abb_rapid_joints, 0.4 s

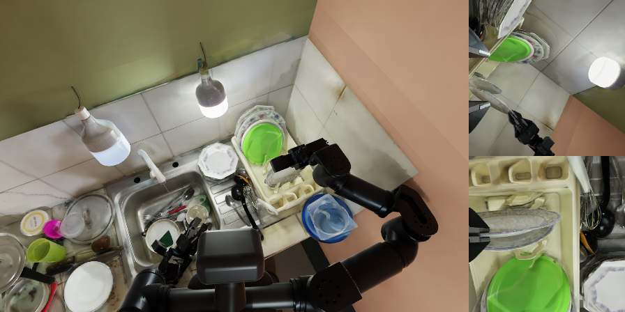R joints -87 -69 83 -123 0 34 75, 466 -259 269, 27 11 -96, 90 31 29, 4. L joints 47 30 -16 -122 50 -24 -31, 264 117 162, 77 -58 27, -61 -54 58, 48. Camera 15 -22 1194, 47 -1 -88, -5 -100 -2
T_ROB_R: MoveAbsJ [-86.8,-69.0,83.1,-123.4,0.5,34.3,75.3], vmax, fine, tool0;
T_ROB_R: g_MoveTo 4.0;
T_ROB_L: MoveAbsJ [46.8,29.5,-15.8,-122.0,50.2,-24.0,-30.7], vmax, fine, tool0;
T_ROB_L: g_MoveTo 48.4;

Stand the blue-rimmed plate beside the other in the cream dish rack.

T_ROB_R: MoveAbsJ [-85.8,-69.7,83.6,-123.8,1.0,34.1,73.5], vmax, fine, tool0;
T_ROB_R: g_MoveTo 0.0;
T_ROB_L: g_MoveTo 49.7;
